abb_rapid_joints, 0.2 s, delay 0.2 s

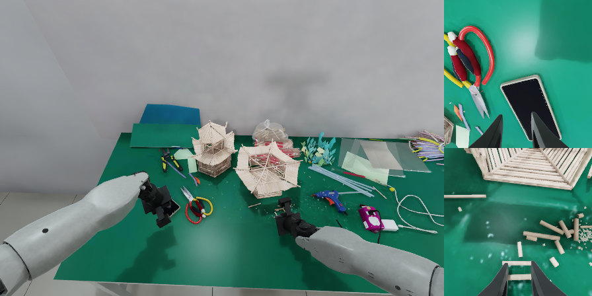R joints -34 -41 81 75 -71 -5 -21, 588 -185 21, 67 20 -71, 29 -96 0, 22. L joints 38 50 -66 -81 -46 -29 50, 581 283 122, 15 -17 -97, -44 87 -22, 27. Torso joints -133. Base. Camera 159 59 909, 69 0 -73, 0 -100 0
T_ROB_R: MoveAbsJ [-33.7,-41.4,80.8,75.3,-70.7,-5.4,-21.0], vmax, fine, tool0;
T_ROB_R: g_MoveTo 21.9;
T_ROB_L: MoveAbsJ [38.3,50.3,-65.9,-80.8,-46.5,-29.1,49.6], vmax, fine, tool0;
T_ROB_L: g_MoveTo 26.6;
Set_torso [-133.2];
Set_base [0.0,0.0,0.0];

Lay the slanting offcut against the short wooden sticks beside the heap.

T_ROB_R: MoveAbsJ [-33.7,-40.6,80.8,74.1,-70.7,-5.0,-20.2], vmax, fine, tool0;
T_ROB_R: g_MoveTo 36.9;
T_ROB_L: g_MoveTo 27.6;
